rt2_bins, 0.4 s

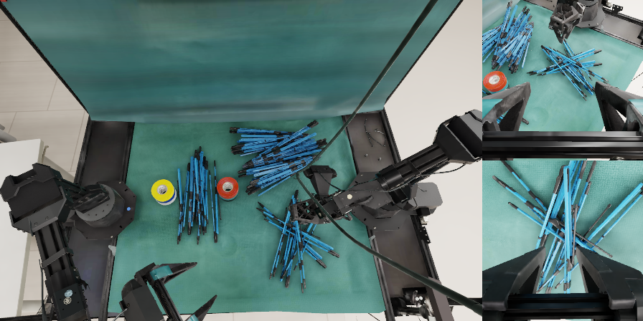R -76 -183 134, 10 21 -97, 4 -98 -20, 28. L -258 96 365, 49 -76 -43, -84 -55 1, 70. Camera -287 19 980, 43 -2 -90, -4 -100 0

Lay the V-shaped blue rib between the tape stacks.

0 128 128 127 128 128 128 157 128 128 128 128 128 128 0
